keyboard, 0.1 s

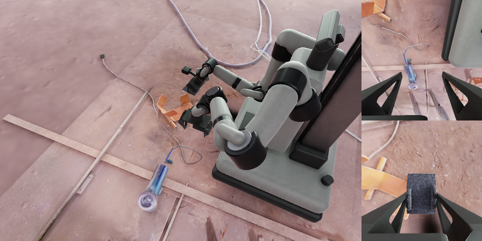R 61 1024 1037, -34 91 25, 57 0 82, 61. L 59 860 616, -2 100 1, 90 3 -44, 89. Camera 1145, 0 79 62, 100 0 0

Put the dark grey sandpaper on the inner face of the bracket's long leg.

R> a5 f2 s5 q1 x7
